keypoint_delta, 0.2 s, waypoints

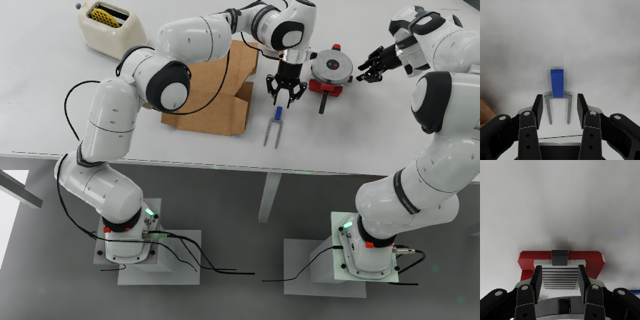R 447 1062 819, -52 84 16, -28 0 -96, 45. L 158 1077 699, -11 91 -41, 96 0 -27, 44. Camera 1129, 1 91 41, 100 -1 0

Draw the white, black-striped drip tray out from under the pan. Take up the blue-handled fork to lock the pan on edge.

R486518505500501496502500504 L495516495505500497496500499
